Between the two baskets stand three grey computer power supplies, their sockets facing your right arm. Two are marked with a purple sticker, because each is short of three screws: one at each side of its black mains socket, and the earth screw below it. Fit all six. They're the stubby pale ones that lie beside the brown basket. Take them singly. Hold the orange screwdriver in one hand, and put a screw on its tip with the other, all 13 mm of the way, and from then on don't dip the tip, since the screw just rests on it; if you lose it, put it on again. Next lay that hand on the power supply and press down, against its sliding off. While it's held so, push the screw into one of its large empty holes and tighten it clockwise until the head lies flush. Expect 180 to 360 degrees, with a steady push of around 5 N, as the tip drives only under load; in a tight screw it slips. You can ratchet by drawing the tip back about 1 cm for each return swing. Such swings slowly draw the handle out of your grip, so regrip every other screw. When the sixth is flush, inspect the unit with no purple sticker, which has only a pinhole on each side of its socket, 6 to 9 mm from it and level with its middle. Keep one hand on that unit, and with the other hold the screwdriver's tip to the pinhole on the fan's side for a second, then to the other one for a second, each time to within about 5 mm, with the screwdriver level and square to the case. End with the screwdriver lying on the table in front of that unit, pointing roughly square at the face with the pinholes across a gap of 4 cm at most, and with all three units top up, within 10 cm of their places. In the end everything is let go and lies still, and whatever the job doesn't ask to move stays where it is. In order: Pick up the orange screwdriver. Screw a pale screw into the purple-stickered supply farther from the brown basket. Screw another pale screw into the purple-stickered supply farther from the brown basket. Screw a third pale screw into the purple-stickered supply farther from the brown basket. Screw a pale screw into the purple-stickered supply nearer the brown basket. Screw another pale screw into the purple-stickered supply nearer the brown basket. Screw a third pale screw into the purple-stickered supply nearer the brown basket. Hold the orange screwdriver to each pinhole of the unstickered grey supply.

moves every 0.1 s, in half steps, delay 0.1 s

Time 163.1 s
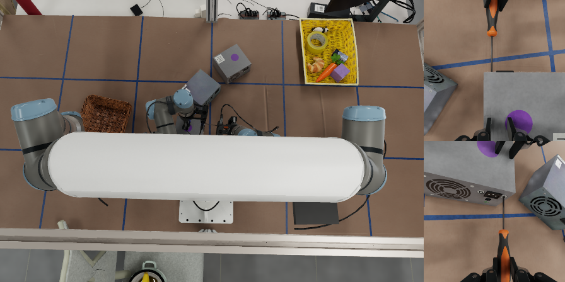C575 R518889368478590539513463592023 L471883373501600500483501401027

R494496500453500509490 L497504497
R496498501476500505490 L497504497
R496498501491500503490 L497504497
R496498501 L497504497
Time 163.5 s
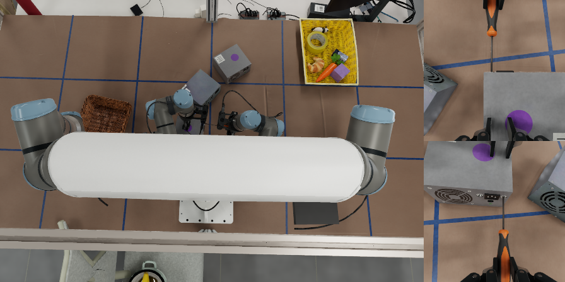C575 R518889368475595517514486598023 L471883373501600500483501401027

R496498501 L497504497
R496498501 L497504497
R496498501 L497504497
R496498501 L497504497
R494498500 L497504497
R494496500 L497504497
R494496500 L497504497
R494496500 L497504497
R494496500 L497504497
R494496500 L497504497
R494496500 L497504497
R516496496 L497502497
R535496494 L497498497
R549490489 L489482495
R560484488 L481468492499502502500
